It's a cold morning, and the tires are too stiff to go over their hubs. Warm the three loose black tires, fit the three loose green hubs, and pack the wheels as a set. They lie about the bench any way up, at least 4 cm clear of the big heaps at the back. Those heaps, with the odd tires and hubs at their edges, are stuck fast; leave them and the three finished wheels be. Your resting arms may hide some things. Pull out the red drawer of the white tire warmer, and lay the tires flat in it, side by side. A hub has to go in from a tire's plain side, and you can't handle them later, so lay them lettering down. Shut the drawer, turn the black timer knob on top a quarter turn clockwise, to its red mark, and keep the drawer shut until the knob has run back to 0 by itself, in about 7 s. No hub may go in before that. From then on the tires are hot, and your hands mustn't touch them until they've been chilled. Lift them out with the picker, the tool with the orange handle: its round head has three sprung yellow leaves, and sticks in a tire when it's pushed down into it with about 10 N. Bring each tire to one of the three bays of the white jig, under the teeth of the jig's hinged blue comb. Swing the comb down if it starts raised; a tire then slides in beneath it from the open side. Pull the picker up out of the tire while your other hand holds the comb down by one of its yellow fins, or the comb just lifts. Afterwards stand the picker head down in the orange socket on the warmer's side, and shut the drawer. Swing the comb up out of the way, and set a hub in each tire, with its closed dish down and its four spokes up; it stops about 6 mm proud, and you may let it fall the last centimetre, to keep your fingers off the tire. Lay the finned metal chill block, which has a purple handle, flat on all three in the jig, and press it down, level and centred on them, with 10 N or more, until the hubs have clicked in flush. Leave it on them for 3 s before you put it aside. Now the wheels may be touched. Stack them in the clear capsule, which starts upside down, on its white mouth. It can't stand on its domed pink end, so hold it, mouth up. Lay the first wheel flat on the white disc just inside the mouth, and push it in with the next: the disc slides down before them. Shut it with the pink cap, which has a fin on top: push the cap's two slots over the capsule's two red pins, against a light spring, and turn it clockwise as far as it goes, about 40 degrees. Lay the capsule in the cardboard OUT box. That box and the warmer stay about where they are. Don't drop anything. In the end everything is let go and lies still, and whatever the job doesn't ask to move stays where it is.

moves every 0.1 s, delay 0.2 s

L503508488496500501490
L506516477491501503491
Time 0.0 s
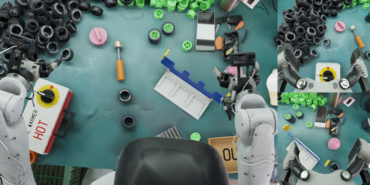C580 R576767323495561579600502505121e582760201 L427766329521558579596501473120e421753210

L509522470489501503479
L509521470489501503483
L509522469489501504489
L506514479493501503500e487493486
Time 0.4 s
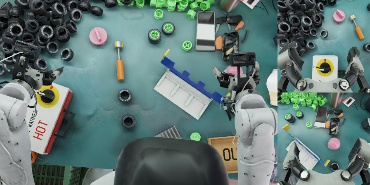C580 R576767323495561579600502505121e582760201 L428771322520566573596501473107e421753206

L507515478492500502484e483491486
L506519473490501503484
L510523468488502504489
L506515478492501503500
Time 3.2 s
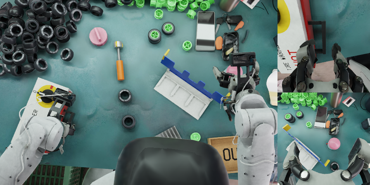C580 R576767323495561579600502505121e582760201 L439803272504598520595503468036e391731199

hold
L500504500
L500508500
L500510500e495496508
L501510500e493495510
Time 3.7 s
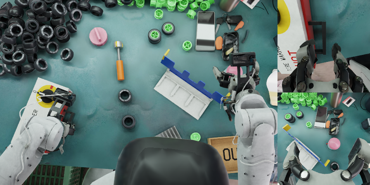C580 R576767323495561579600502505121e582760201 L439804272504598520595503468036e390730200

L499510500
L500511500
L500511500
L500510500e498499507
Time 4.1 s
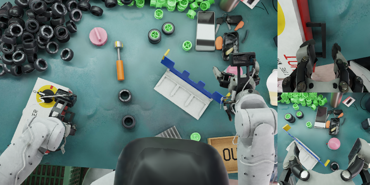C580 R576767323495561579600502505121e582760201 L439808272504598520595503468036e389729202

L500509500e496498508
L499508500
L500508500
L500508500
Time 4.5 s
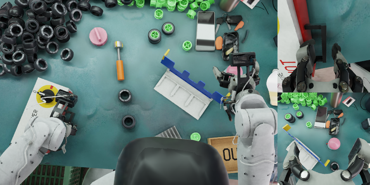C580 R576767323495561579600502505121e582760201 L440812272504598520595503468036e389729203

L501508500
L501506500
L501503501499500500464e498499505
L500500501499500500464e498498505
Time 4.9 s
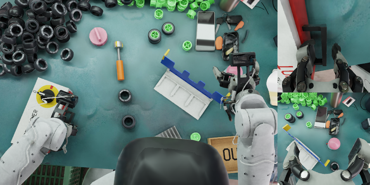C580 R576767323495561579600502505121e582760201 L439815272504598520595503468036e389730203

L499499501500500500476
L500500500500500500490
L499500500500500500489
L499500500500500500489
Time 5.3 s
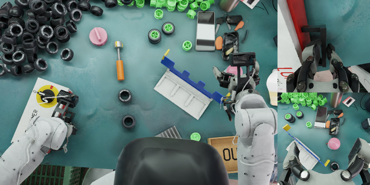C580 R576767323495561579600502505121e582760201 L440815272504598519595502468011e389730204

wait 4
L511500496
L523500493
L536500488
L539500487
L537500488
L526500491
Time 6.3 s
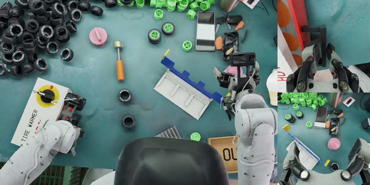C580 R576767323495561579600502505121e582760201 L447815270503598520595504468011e392733205

L522500493e503504508
L520500493e502504509
L519500493
L516500494
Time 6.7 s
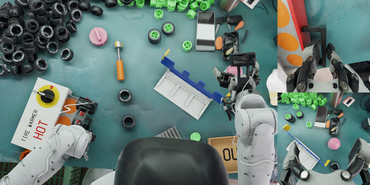C580 R576767323495561579600502505121e582760201 L457815266504598520595503468011e395737206

L515500495
L513500495
L511500496e499500509
L510500496e497499511
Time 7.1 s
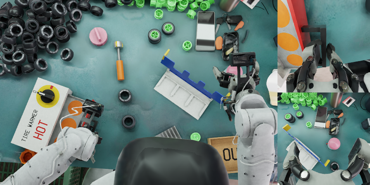C580 R576767323495561579600502505121e582760201 L462815265504598520595503468011e397738208

L509500497
L509500497
L507500497500501500523
L504500498500501500523
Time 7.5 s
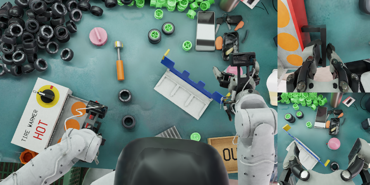C580 R576767323495561579600502505121e582760201 L464815264504598520595503468011e396739210

L503500499500500500520
L502499500500500499505
L503499500
L502500500
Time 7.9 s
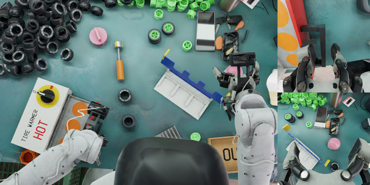C580 R576767323495561579600502505121e582760201 L465815263504598520595503468032e397739210

hold
hold
hold
hold
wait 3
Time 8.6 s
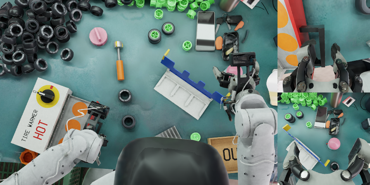C580 R576767323495561579600502505121e582760201 L466815263504598520595502468033e397739210

hold
R494503497500496499500 L497485501
R487506494499493499500 L495470502
R487507493499493499500 L495468505
R484507491499491499494 L487475512502501500500e482481511
R480509488499488498494 L478478517503503499500e475473510
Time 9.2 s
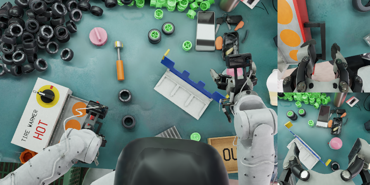C580 R573768322491562578599501511121e583760199 L465808263504598519595502467033e394737211

R478511488499487498500 L472478522505503500500
R478511488498487498495 L472480520505503499500
R478512487498487498500 L471482518504503499500
R478512487498487498500 L470483519503502500500e480466502
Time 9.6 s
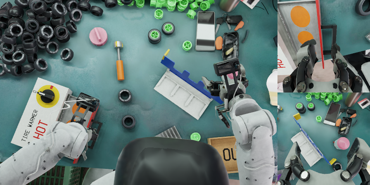C580 R565771318479563575596499527115e586759197 L458800269507597523593501464033e387728214

R478512488498487498495 L471483519503503500500e482466503
R478512488499487498500 L469482520504503500500
R478511488499487498500 L469483519504502500500
R478512487498487498500 L469484518503503500500
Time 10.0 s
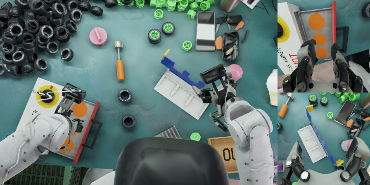C580 R555776313468565569589497545109e589758196 L447793277511596526591501460033e380715214

R478512488498487498500 L470483518503503500500
R479511489499487498500 L470483519503502500500
R478510489499487498493 L470484518503503500500
R478510488499487498493 L469485518503503500500
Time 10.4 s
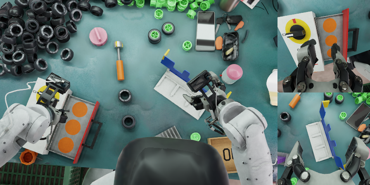C580 R546780309457568560579496561107e592757196 L437786285514594531590501456033e375702214

R478510488499487498495 L470485517503502500500e502509483
R478511489498487498495 L471484518503502499500
R478511489498487498500 L472483519503502498500
R479510489499487498500 L471483519503502499500
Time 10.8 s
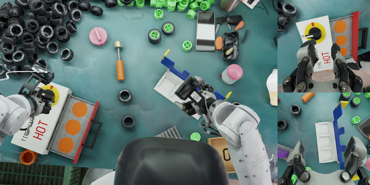C580 R537784304449570550566495575100e594757199 L425780292517593534587502451033e374698211

R479511488499487498495 L471483519504502499500
R478511488499487498500 L472483519504502499500
R478510489499487498500 L472483519503502498500
R474511487498485498500 L483488512
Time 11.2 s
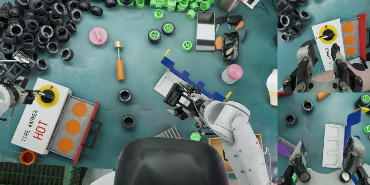C580 R529788300443572540553495585095e594757203 L416774299520591537585502447033e375701208

R471513485498483498500e504497525 L492494506
R479509490499489498500e509495521
R482510490499488497492
R475512487499484497493
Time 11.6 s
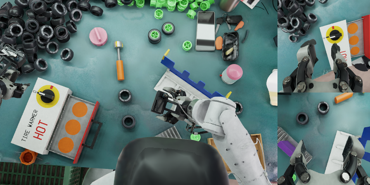C580 R518793294438574525533496594093e594757210 L409770303523589538584502446033e375700209

R480509491499488498495
R479509491499488499495e503494525
R475512487498485498500e502492532
R482510490499488497500
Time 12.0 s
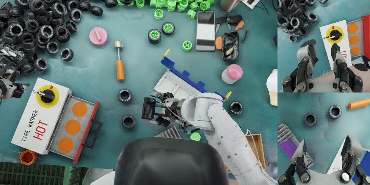C580 R509797290437576512515496599085e593756218 L409770303523589538584502446033e375700209

R482508491500489498500
R480510489499488498500e495493525
R479510489499488498500e496491529
R490505496500493498500
